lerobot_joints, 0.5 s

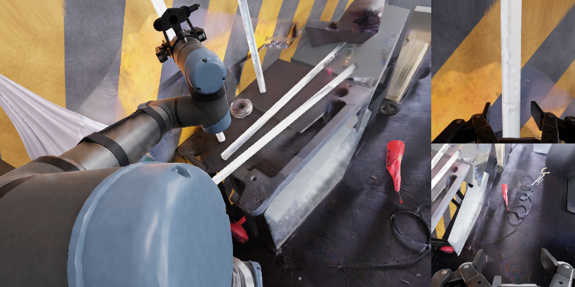R joints -72 -54 -113 -77 81 15, 376 -311 396, 46 -2 -89, 1 -100 3, 88. L joints -63 -89 -119 19 116 -7, 536 503 458, 60 79 -14, 80 -60 5, 66. Camera 72 8 736, 44 48 -76, 49 -84 -24
{"right_j1.pos": -71.6, "right_j2.pos": -53.7, "right_j3.pos": -112.9, "right_j4.pos": -77.3, "right_j5.pos": 80.6, "right_j6.pos": 14.9, "right_grip.pos": 100, "left_j1.pos": -63.0, "left_j2.pos": -88.8, "left_j3.pos": -119.3, "left_j4.pos": 19.5, "left_j5.pos": 115.6, "left_j6.pos": -7.1, "left_grip.pos": 75}

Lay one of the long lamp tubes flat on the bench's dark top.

{"right_j1.pos": -71.6, "right_j2.pos": -53.7, "right_j3.pos": -112.9, "right_j4.pos": -77.3, "right_j5.pos": 80.6, "right_j6.pos": 14.9, "right_grip.pos": 100, "left_j1.pos": -62.2, "left_j2.pos": -90.4, "left_j3.pos": -117.8, "left_j4.pos": 19.6, "left_j5.pos": 114.8, "left_j6.pos": -7.0, "left_grip.pos": 28}
